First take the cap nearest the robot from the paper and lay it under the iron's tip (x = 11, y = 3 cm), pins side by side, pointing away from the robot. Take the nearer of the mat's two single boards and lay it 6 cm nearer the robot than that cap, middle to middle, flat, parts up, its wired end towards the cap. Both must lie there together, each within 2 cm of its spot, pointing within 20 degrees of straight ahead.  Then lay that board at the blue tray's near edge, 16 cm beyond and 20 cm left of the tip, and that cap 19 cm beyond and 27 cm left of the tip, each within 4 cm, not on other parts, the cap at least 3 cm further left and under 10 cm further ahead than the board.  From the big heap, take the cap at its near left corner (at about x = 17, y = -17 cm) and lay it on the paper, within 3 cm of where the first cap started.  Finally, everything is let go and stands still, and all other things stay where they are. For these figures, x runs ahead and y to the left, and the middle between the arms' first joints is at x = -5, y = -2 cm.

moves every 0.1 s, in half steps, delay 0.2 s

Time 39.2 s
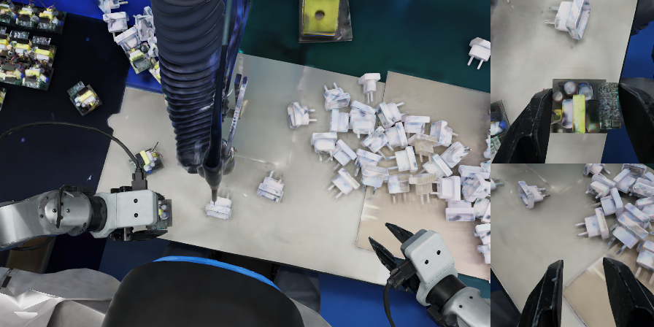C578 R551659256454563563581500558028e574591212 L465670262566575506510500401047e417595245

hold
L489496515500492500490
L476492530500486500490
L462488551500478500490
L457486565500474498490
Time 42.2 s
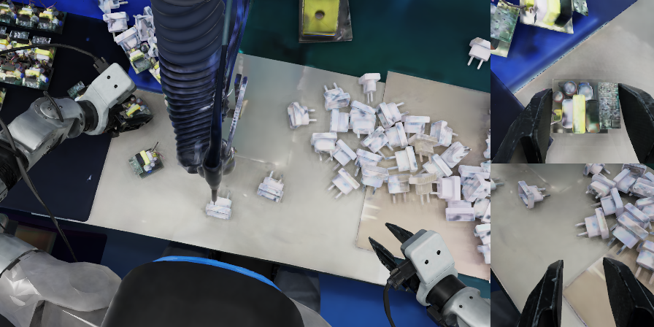C578 R551659256454563563581500558028e574591212 L452679309553575540565495424047e420615257

L497498513
L496498509
L496498509
L496498509
L496498509
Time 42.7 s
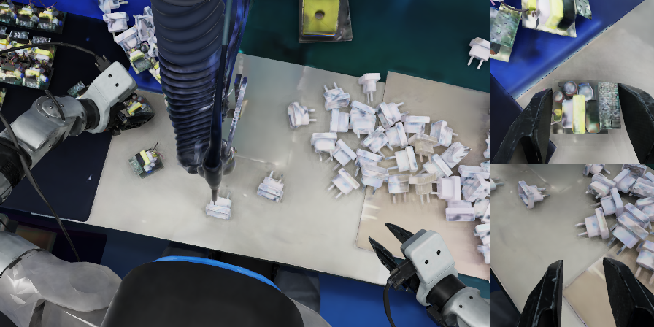C578 R551659256454563563581500558028e574591212 L453679311554574541564495424047e421616258

L497498507
L497498507
L497498505
L497498503
hold
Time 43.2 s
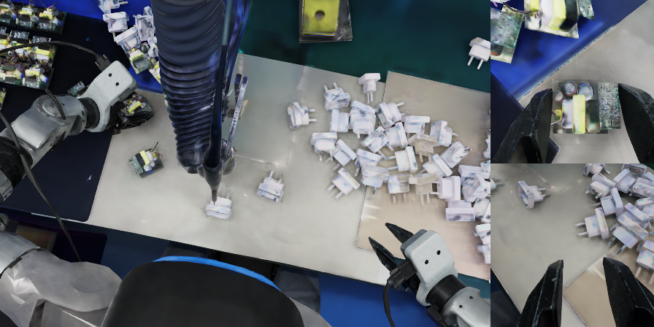C578 R551659256454563563581500558028e574591212 L453679311553574541564496424047e421616258

hold
hold
L500498502500500500516
L500498500500500500516
L500498502500500500511
L502496502
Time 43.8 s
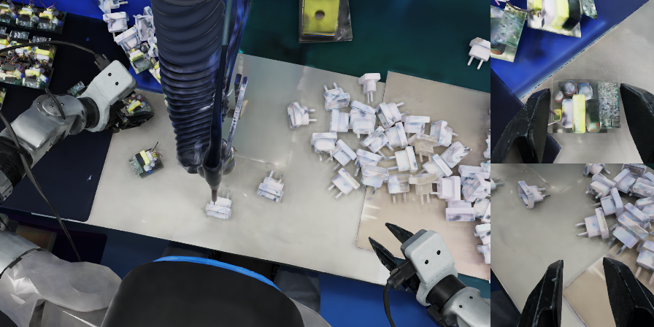C578 R551659256454563563581500558028e574591212 L452679311553574541565496424056e421616258

hold
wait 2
L495486497
L492474493
L490454475501504496500
L495442460502508491500
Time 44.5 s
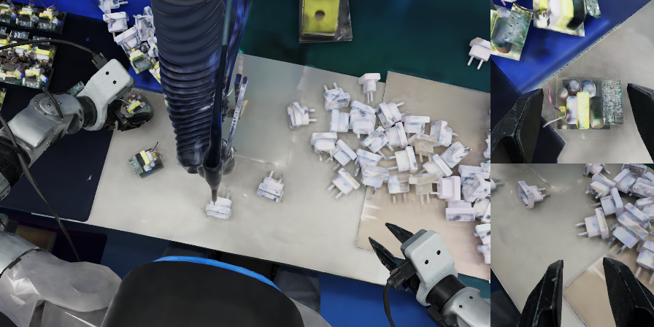C578 R551659256454563563581500558028e574591212 L451678312552575542565498424062e420615257

L509456439502518483496
L528474424505526474500
L531488436505524474500
L526488435505522474495
L525488429505524474500
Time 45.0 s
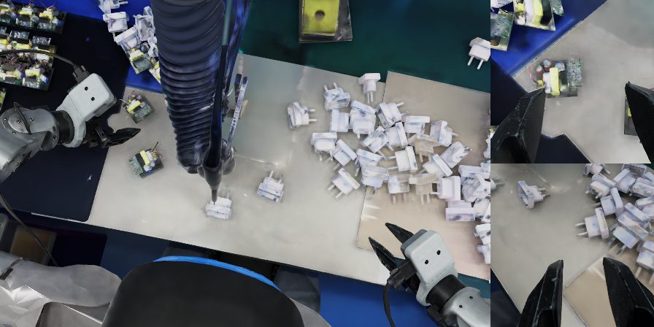C578 R551659256454563563581500558028e574591212 L449670301561570538557495418058e417606251

L518490433503522479500
L522490432505522476500
L520492424505524476500
L515494429504522481500
L515492427504524481493
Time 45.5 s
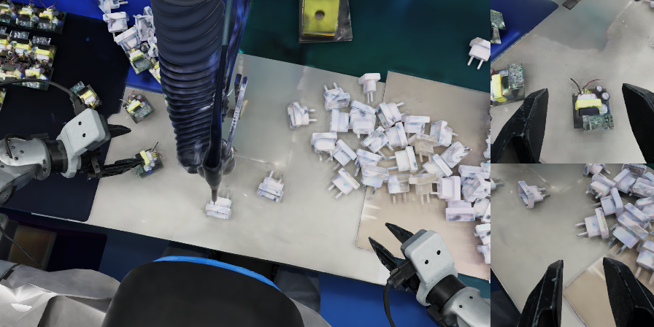C578 R551659256454563563581500558028e574591212 L454668288577556529542489410054e416605247

L515494419503524479493
L512498426502522481500
L528502430502522479493
L540508430502524479493
L536512439500520484500
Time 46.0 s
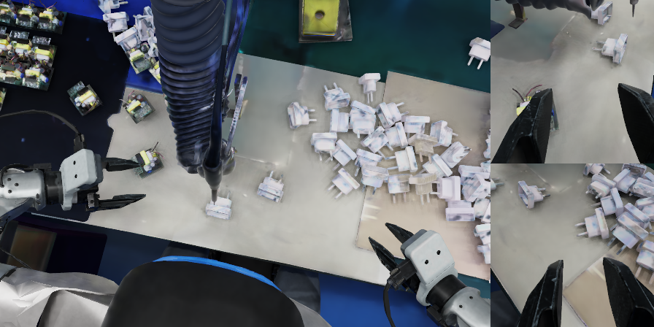C578 R551659256454563563581500558028e574591212 L458666274589542517524489403046e415607245

L540518460500514490493
L546524475496510493493
L551528480494510493500e505542493
L531520483495506497500e502528491
L526516486496504499493
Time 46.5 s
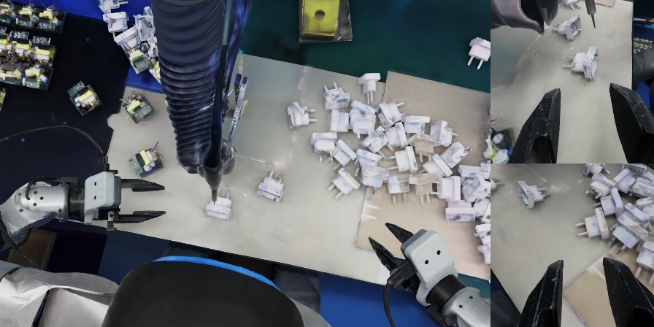C578 R551659256454563563581500558028e574591212 L468669267595532507510491401035e415615245

L526512488497506497493
L528514488495504495500
L522514487495504497500
L518514488
L517512486
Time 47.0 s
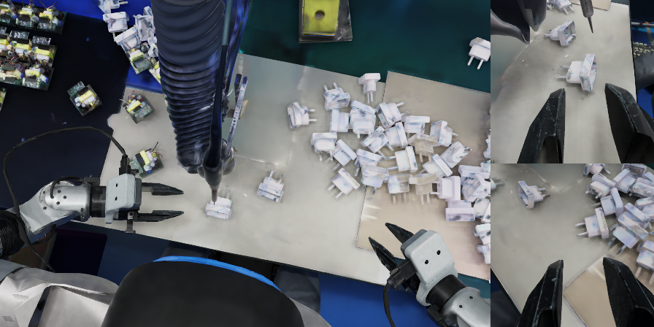C578 R551659256454563563581500558028e574591212 L474671267596529504507491401028e416620245

L517510486495502497500
L519508485495504497500
L515508486495504497500
L509508486
L505508485
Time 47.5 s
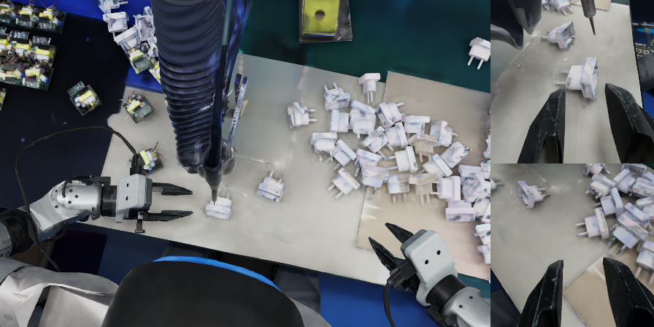C578 R551659256454563563581500558028e574591212 L477673267596528503505491401028e417623246

L503506485
L503504485
L503504485
L503504485
L503502487
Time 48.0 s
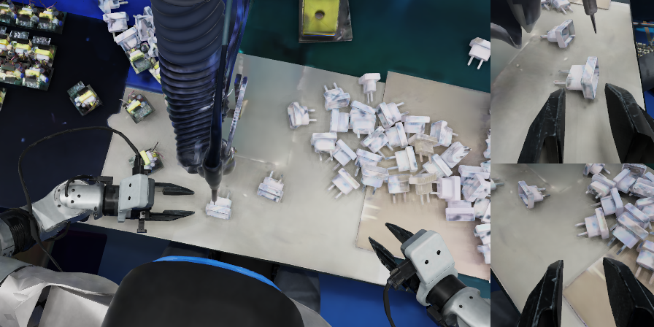C578 R551659256454563563581500558028e574591212 L478674267596529502505491401028e418624246

L502500491
L503500495
hold
hold
hold
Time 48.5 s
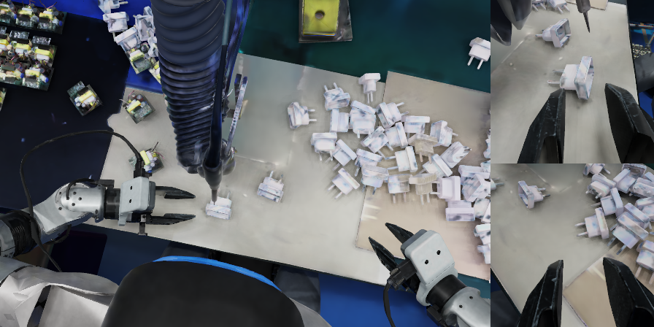C578 R551659256454563563581500558028e574591212 L478674266596528501505489401028e418624246

hold
L510506500
L518510500
L533518499
L537520500
L533520499
L516512498
L504506501
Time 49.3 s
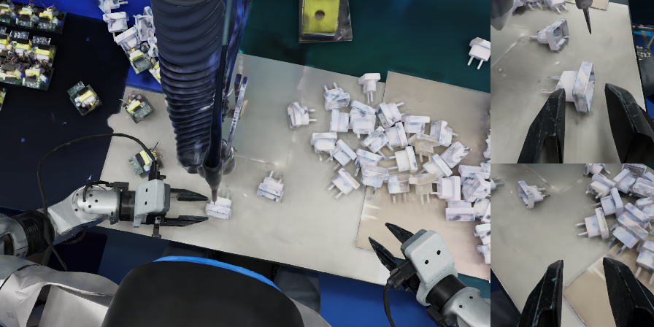C578 R551659256454563563581500558028e574591212 L484677265596527501504489401028e419628246

L500502502500500502492
L500502502500500502492
L500500502500500500485
L500498502502500500487
L500498500500500500490
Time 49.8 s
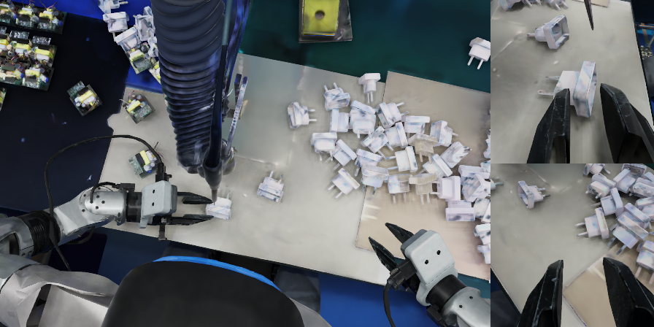C578 R551659256454563563581500558028e574591212 L485678265596528501505489401018e420629246

L500500502500500500491
L500500502500500500495
L500500500500500500495
L494496499500500500495
L488492501
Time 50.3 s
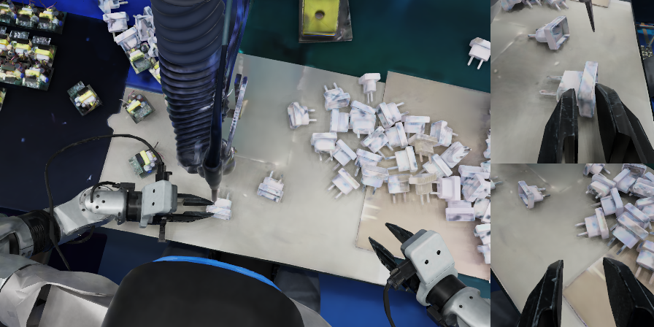C578 R551659256454563563581500558028e574591212 L485678265596528501505489401013e420629246

L475482499
L467470501
L476474503
L493484504
L500492502
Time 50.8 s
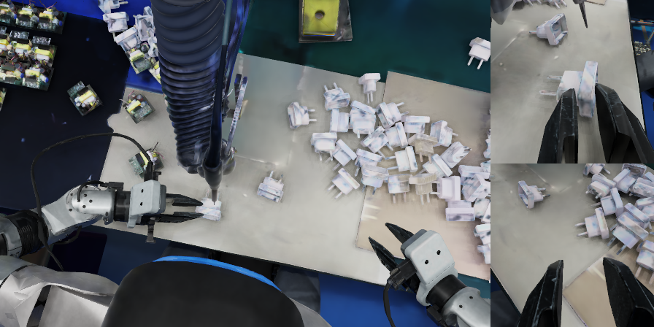C578 R551659256454563563581500558028e574591212 L481676265595530501504489401013e418625246

L500496502
L500496502
L498496502
L500498502
hold
hold
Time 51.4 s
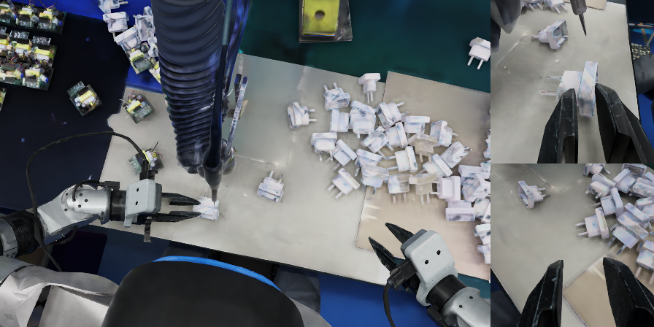C578 R551659256454563563581500558028e574591212 L480674265596528501504489401013e418624246

hold
L485494505500496500490
L469488509498492502490
L446482516499484506490
L433476521499480506490
L445476518499484504490
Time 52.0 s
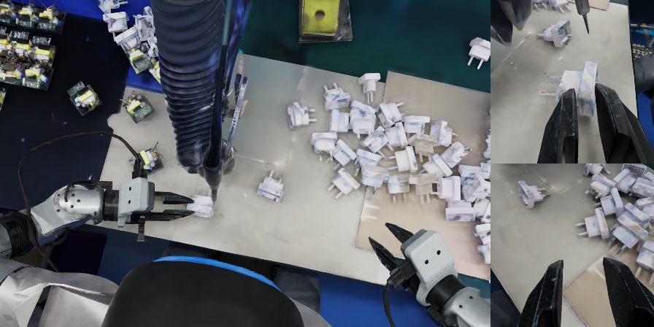C578 R551659256454563563581500558028e574591212 L476673266595530504508488401013e417622245

L444476527499482504490
L436478533497476507490
L438480532499476506490
L444482545500474508490
L445486557498472511490
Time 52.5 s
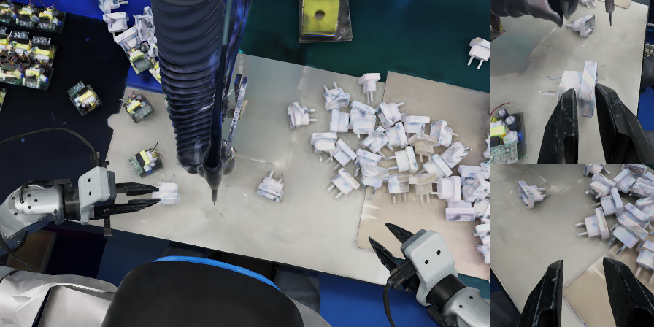C578 R551659256454563563581500558028e574591212 L463668270592534518523487404013e415612244

L452492552496474511490
L458498561496472511490
L460498570496468511490
L467500563496474511490
L467502565495472513490
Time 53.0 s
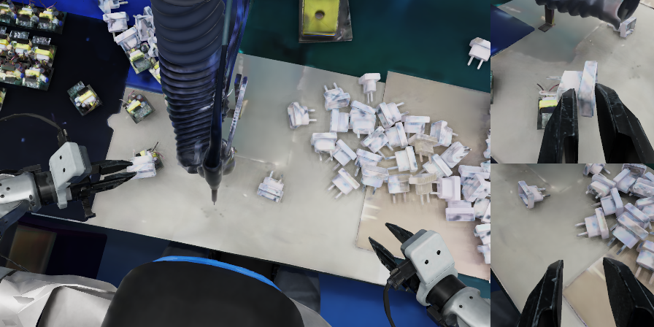C578 R551659256454563563581500558028e574591212 L454665281585539534542488410012e415607244

L467502571495470513490
L469500564496472511490
L467500565496472511490
L463500574497468513490
L467498565497472513490
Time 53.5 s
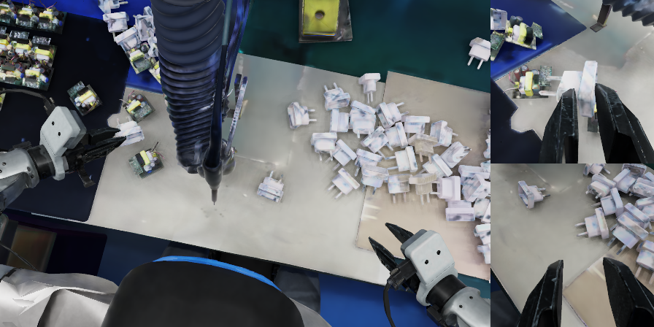C578 R551659256454563563581500558028e574591212 L449664294574546549560488421012e415606246

L464500567497472513490
L463498574497468513490
L464496567499472513490
L465504565497474513490
L466510567498474511490
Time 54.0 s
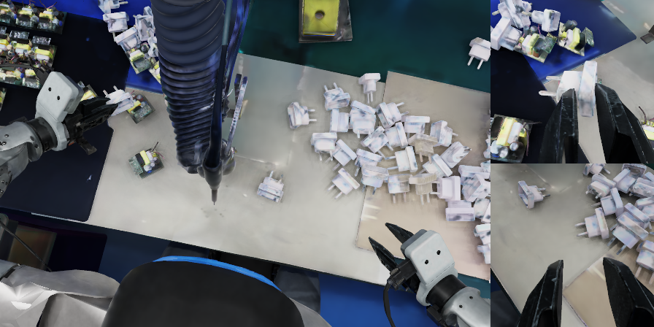C578 R551659256454563563581500558028e574591212 L444664307559553561575491435012e416607248

L467508565498476511490
L468516548500484510490
L474518539502492508490e509538512
L477518534503496505490e511538512
L478508531503496505490
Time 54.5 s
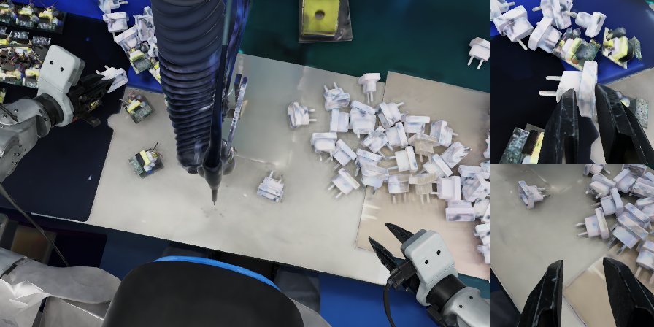C578 R551659256454563563581500558028e574591212 L441668318548557567584492447012e417612252

L479498525504496507490
L485500518503498505490
L489502515
L489506515
L489506515505498503490
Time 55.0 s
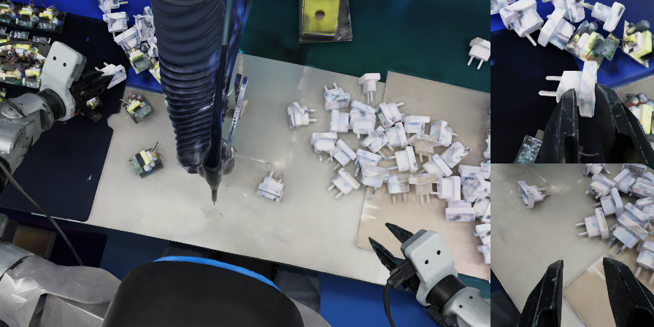C578 R551659256454563563581500558028e574591212 L439672321546558567585493448012e419618254

L489504517505498503490
L491498514505498503490
L492496510
L493496508
L493496508
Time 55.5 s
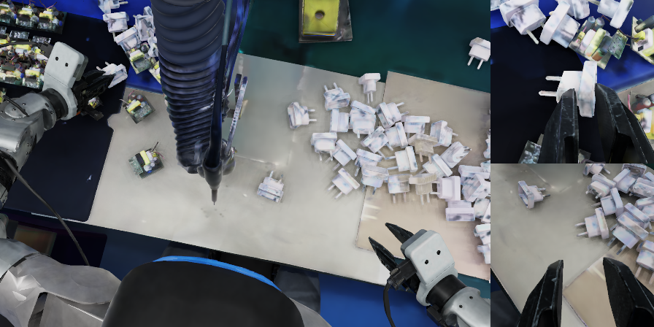C578 R551659256454563563581500558028e574591212 L438674323546557568585493448012e420620255

L493496508
L493496508
L493496506
L495496505
L497496503
L497496503
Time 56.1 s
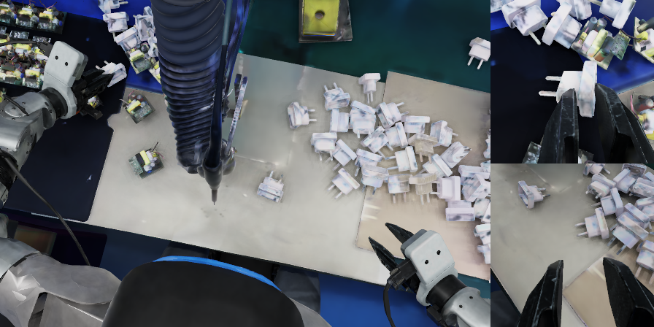C578 R551659256454563563581500558028e574591212 L438674323546558568585494448012e421621255

hold
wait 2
R497508515500498492496 L500498500500500500517
R494516530500498484500 L500498500500500500517
R488528550500496471500 L497490497500500500512
R485536561498494464500 L494480493
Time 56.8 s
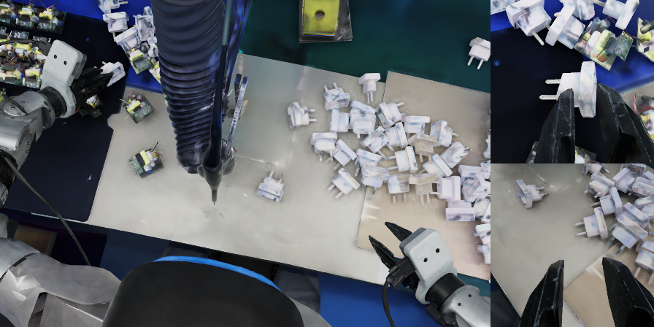C578 R551659257456564563581498558026e574592211 L437674324545558568585495448021e420620255

R488532548497494470500 L498482492
R492536545495494466500 L496470482501500496500
R492542549496494462500 L488454472503502495500
R493536543495496466500 L489456476
R503528512493498477500 L492456471508504492500
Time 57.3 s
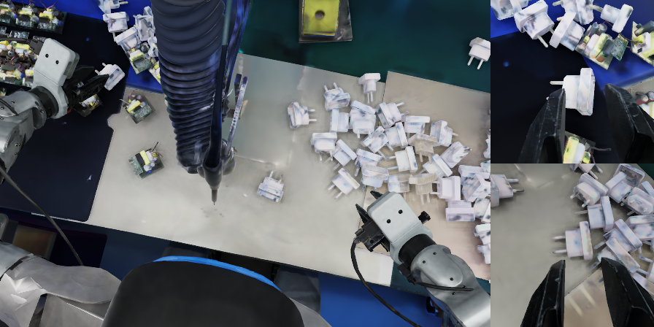C578 R548665271468570563577481561025e575602208 L435669321544558568585497448028e419616253

R507514496493500489500 L481458459512506489500
L474454457514506491500
R499494504 L489460476514504491500
R497492507 L490466482512502491500
R497492507 L487472478510502492500
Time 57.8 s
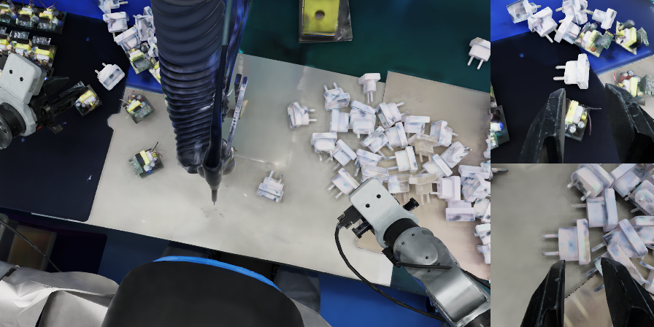C578 R548670273476576560574475563025e576609210 L429661313548553570584497445028e415606247

R499492506 L482476475509502494500
R499494506 L485482479507502494500
R501496504 L486486485
L484490485503500497500
L484492485
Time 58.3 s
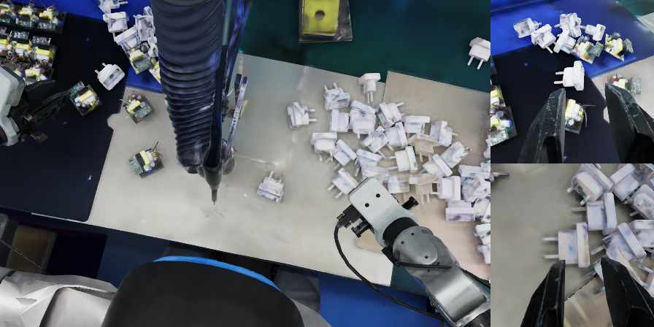C578 R547669274475576560573474563025e576609210 L427655309552546572582497443028e415602245

L484494485
L485494487502498500500
L487496487
L490500490
L490504492
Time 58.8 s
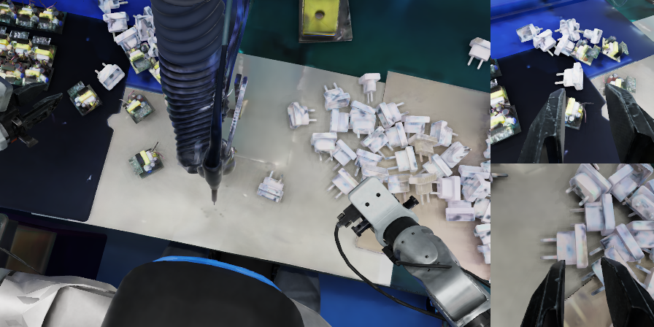C578 R547669274475576561573474563025e576609210 L425653307553543573581498442028e416600245

L492506493
L490508494
L490508494
L490508494
L493506495
L496502499
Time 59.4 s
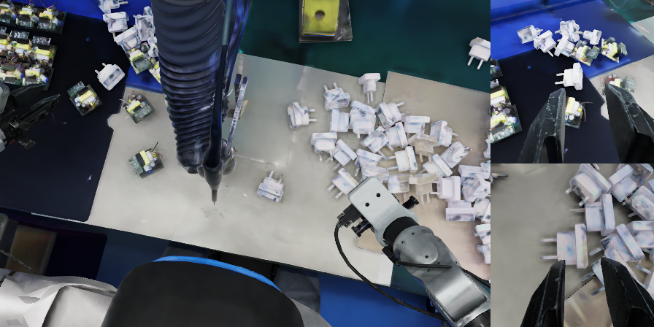C578 R547669274475576561573474563025e576609210 L425652306553543573581498442028e416600245

hold
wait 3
R499508504
R498518509
R493536514
R491550514
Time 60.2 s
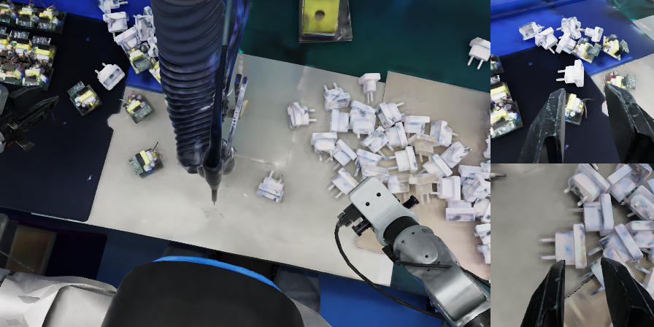C578 R548670275476575561574473562025e576610211 L424653306553543573582498442028e416600245

R496538509
R500522500
R499508496
R496504499500498500492
R494502499500498502492
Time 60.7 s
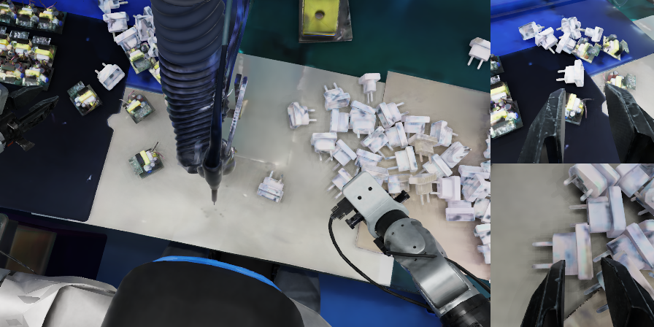C578 R547676277476575561574473562025e574618212 L424653306553543573582498442028e416600245

R494502499500498502487
R496502499498500500488
R496502499498500500491
R495504497498500500492
R497502497498500502495
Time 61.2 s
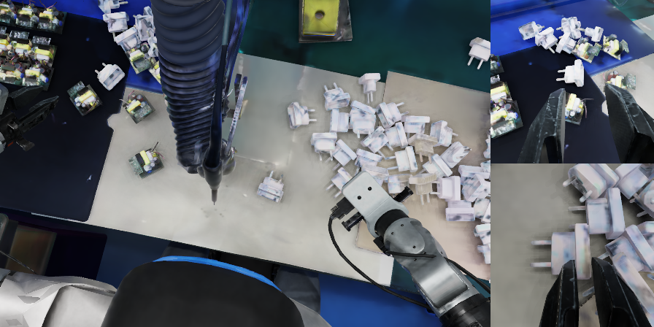C578 R547676278476575562573472562010e574618212 L424653306553543573582498442028e416600245

R497502497498500502495
R492494492
R489482486
R480462476
R478442476
R480454486
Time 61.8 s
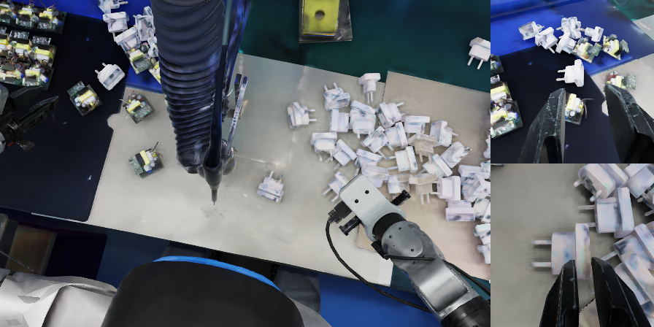C578 R546675275476576560573474563010e575616212 L424653306553543573582498442028e416600245

R487474497
R497490505
R503494503
R503496503
R503496503
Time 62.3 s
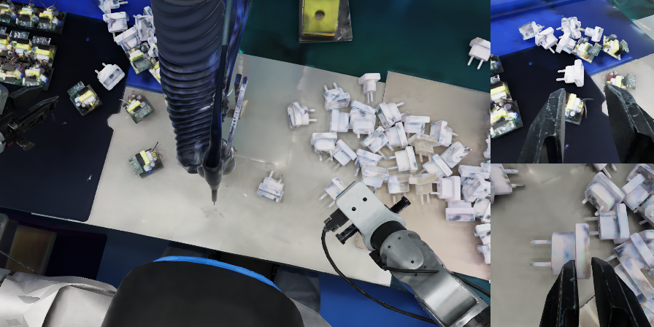C578 R543669273475576560573474563010e576610210 L424653306553543573582498442028e416600245

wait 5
R490500494500492500491
R481502490500484498491
R461504480500470498491
R449506472498460498491
R440504468500456498491
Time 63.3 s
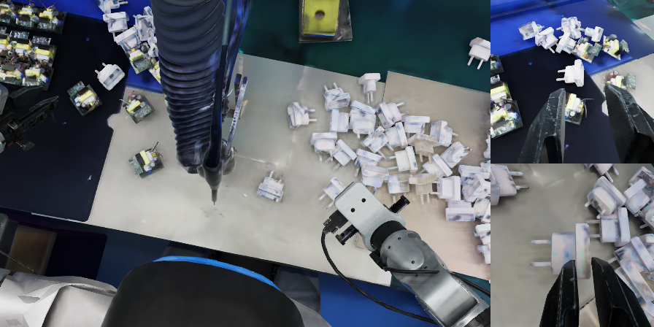C578 R541668272473576559570473566010e576610211 L424653306553543573582498442028e416600245

R437506467500454498491
R435506467498454500491
R437508467498454500491
R457506475498468500491
R464512484498476498491
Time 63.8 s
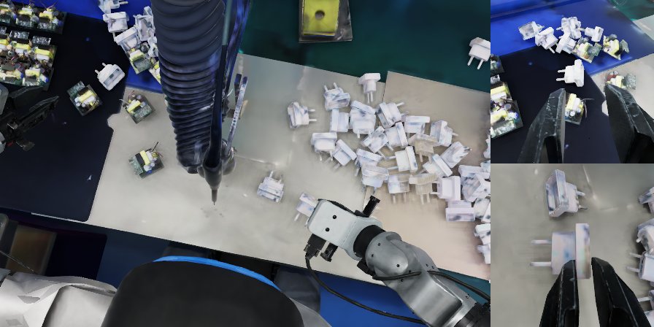C578 R529669266456576548545473585010e576612212 L424653306553543573582498443028e416600245

R463516490498482500491
R463518492498484498491
R471518490498486498491
R477516491497488497491
R484516493498490498491
